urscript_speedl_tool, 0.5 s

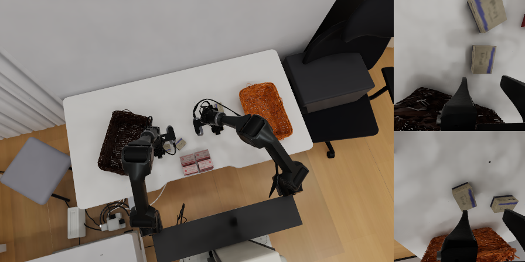R 99 1355 467, 24 94 22, -26 -15 95, 60. L -184 1371 340, 0 100 -1, 27 -1 -96, 59. Camera 1428, 0 96 29, 100 0 0

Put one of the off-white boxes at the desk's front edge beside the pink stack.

speedl(in_tool([0.006, -0.036, 0.060, 0.08, 0.13, -0.46]), a=5) # right
rq_move(101) # right
speedl(in_tool([0.003, 0.001, 0.001, 0.00, 0.01, -0.01]), a=5) # left
rq_move(103) # left
